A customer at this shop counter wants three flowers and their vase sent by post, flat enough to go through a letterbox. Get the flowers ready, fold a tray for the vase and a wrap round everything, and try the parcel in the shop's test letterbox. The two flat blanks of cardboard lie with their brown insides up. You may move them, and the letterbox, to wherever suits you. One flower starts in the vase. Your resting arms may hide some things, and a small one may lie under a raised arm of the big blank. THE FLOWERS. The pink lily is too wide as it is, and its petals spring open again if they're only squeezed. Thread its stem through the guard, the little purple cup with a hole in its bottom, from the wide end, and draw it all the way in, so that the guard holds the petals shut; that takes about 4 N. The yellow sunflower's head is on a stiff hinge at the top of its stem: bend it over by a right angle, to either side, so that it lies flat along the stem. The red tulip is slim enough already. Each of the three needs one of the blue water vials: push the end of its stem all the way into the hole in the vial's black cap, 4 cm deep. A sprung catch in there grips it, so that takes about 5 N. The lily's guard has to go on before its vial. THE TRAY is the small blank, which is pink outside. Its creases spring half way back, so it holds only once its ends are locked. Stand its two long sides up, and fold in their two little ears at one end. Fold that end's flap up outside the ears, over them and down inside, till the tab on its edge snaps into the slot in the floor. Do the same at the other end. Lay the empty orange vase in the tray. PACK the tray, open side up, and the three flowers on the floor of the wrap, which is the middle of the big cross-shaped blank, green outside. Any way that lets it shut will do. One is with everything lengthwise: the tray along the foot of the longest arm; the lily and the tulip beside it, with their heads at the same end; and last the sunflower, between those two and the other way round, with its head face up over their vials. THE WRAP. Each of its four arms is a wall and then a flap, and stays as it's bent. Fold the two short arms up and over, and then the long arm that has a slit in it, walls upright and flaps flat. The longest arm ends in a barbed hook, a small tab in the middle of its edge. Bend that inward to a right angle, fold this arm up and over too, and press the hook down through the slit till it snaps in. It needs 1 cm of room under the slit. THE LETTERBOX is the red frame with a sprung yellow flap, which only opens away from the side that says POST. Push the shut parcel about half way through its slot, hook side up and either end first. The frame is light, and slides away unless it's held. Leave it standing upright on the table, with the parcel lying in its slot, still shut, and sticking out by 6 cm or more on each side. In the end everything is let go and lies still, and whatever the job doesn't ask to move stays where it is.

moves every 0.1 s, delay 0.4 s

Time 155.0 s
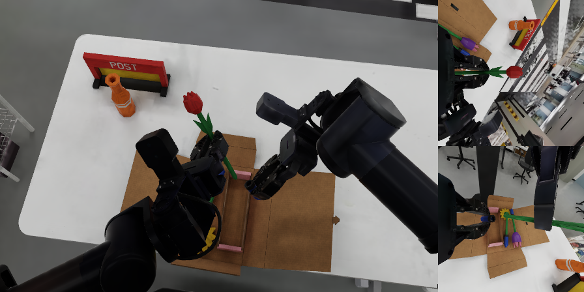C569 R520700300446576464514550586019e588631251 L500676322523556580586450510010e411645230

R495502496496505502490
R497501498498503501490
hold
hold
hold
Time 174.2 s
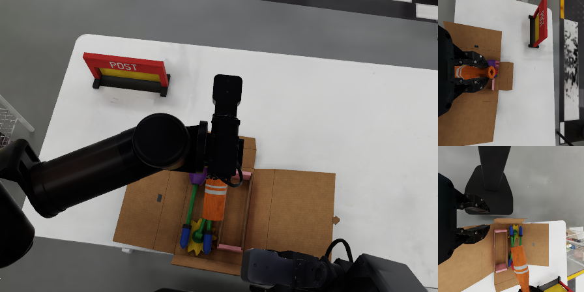C569 R519702256460591507517500599035e607637209 L502693315499597524599504490026e425629271

L506512496495501501490
L507513494494501500490
L506512494494501500490e509488511
L505510496495501500490e508485513
L501507500497501501490
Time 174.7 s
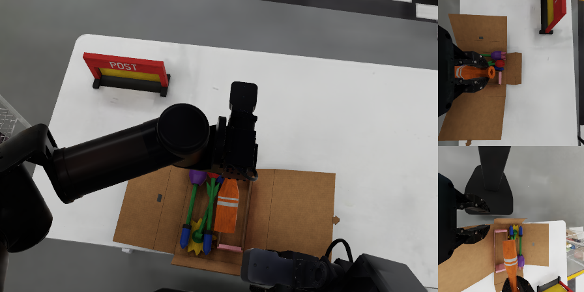C569 R519702256460591507517500599035e607637209 L509700311499599510599502487026e431626276

L502507498497501501490
L503507497497501501490
L504506497497501500490e507491507
L503506498497501500490e506489508
L500504501
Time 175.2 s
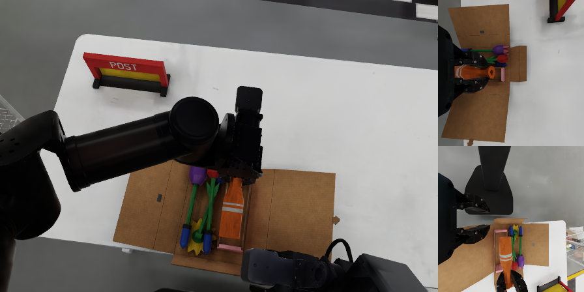C569 R519702256460591507517500599035e607637209 L511705308499600500599501485026e436622280

hold
hold
hold
hold
L501509499
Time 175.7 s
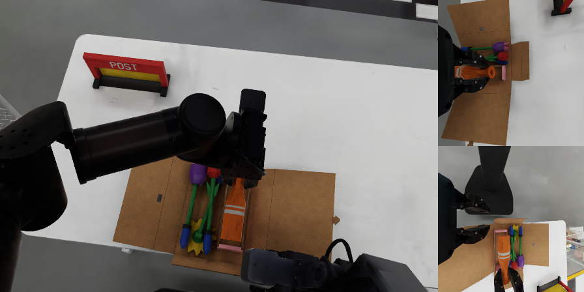C569 R519702256460591507517500599035e607637209 L513708307499600497599500484026e439621281

L501517500
L499519499
L498516498
L499512499
L499510499
L499509499
L499508498e503498502
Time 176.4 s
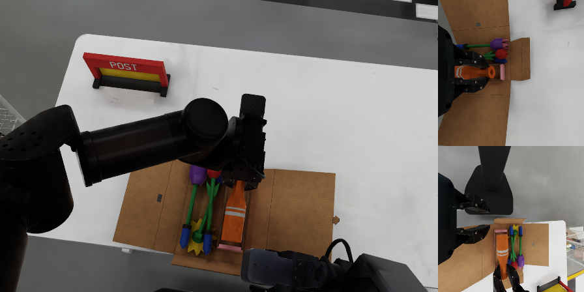C569 R519702256460591507517500599035e607637209 L513713307500600497599500483026e441622281

L499508498e503498502
L499507501
Re497503495 L499506502
Re497503495 L500503500500500500514
L500501499499500500511
